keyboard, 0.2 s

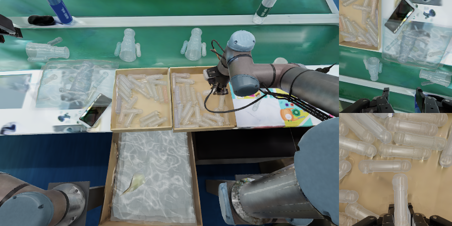R 233 714 386, 0 100 -1, -25 1 97, 22. L -403 342 336, 7 84 54, -98 16 -12, 46. Camera 757, 2 94 35, 100 -2 0

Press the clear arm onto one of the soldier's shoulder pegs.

R> x22 L> x1
